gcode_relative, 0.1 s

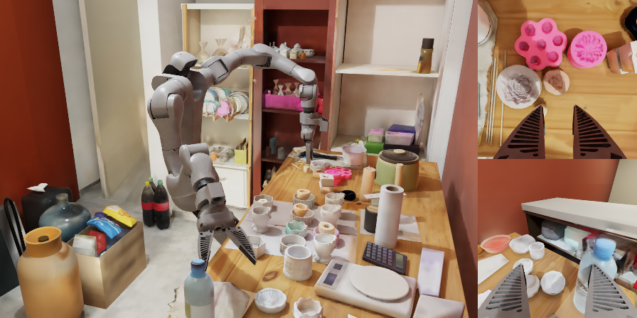R 178 -737 203, 52 -73 -44, -81 -58 0, 119. L 206 405 90, 6 0 -100, 0 -100 0, 55. Base. Camera 478 -1609 821, -28 90 -34, 95 30 0

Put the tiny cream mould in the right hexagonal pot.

T2 G91 G1 X-7.4 Y14.1 Z-2.5 A0.3 B-0.5 C4.6 S54.5
